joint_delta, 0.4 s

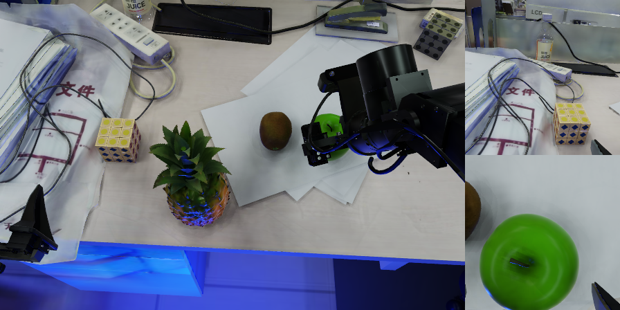R joints 18 98 69 -31 -1 -1, 399 -166 75, 44 16 -88, 34 -94 0, 88. L joints -2 0 2 -2 0 -2, 243 290 155, 100 -4 -7, -4 -100 4, 88. Camera 70 -16 603, 48 3 -88, 7 -100 0

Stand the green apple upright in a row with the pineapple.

R502561497574504504500
